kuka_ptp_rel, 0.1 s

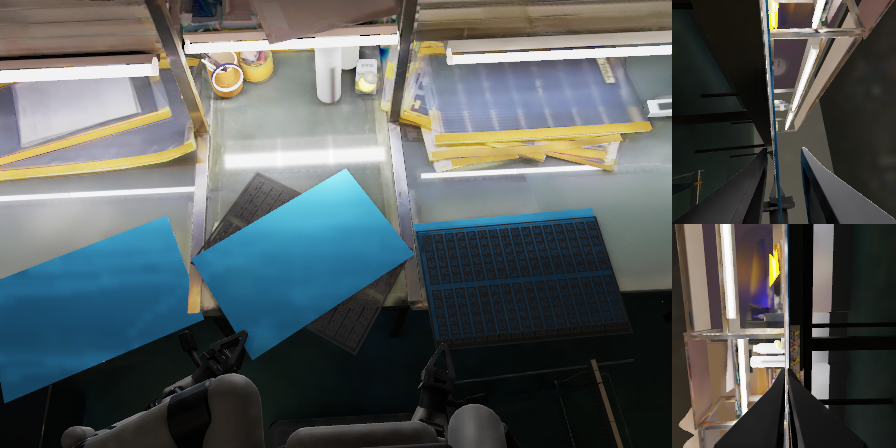R joints 54 51 -26 -133 118 -52 -47, 250 -212 4, 95 -32 0, 0 1 -100, 2. L joints 0 73 -56 -91 118 6 -73, 300 224 8, 71 -69 12, -9 7 99, 27. Camera -15 34 1224, 43 -2 -90, -5 -100 0

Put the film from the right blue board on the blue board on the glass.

R: PTP_REL {A1 -0.40, A2 1.90, A3 -1.38, A4 -2.11, A5 -1.04, A6 -1.29, A7 0.98}
R: GRIP(0.0)
L: PTP_REL {A1 2.09, A2 -0.20, A3 -0.10, A4 0.14, A5 3.39, A6 -0.11, A7 -2.34}
L: GRIP(27.6)
